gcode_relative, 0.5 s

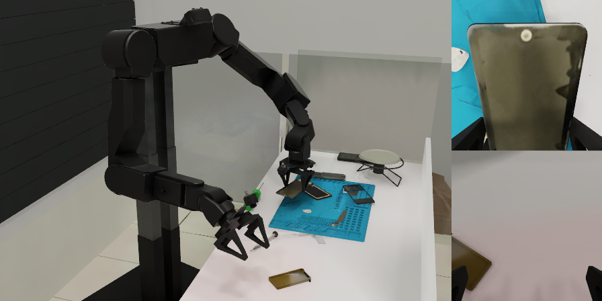R 607 -275 123, 84 -8 -53, 0 -99 15, 99. L 432 249 62, 0 -1 -100, -100 2 0, 69. Base. Camera 1217 -1219 797, -56 75 -34, 80 60 0

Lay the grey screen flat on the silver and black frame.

T2 G91 G1 X0.4 Y34.3 Z0.1 A0.3 B0.3 C19.6 S54.7
